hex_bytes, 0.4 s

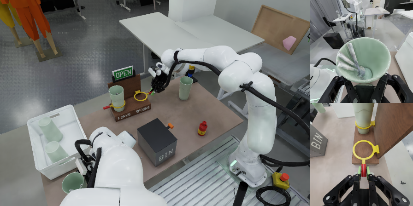R -13 886 958, -56 77 -30, -46 1 89, 17. L -340 891 309, -69 48 -54, -61 0 79, 78. Camera 982, 1 72 70, 100 -1 0

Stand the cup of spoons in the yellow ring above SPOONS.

800800800800800800FF888F7FA7B38008008008CC
